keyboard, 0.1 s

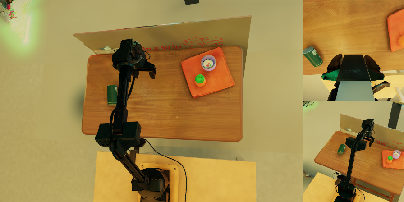R -271 772 223, -2 96 -29, 99 -2 -12, 50. Camera 879, -30 94 16, 95 30 0

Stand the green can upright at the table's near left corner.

> a13 s3 k2 q1
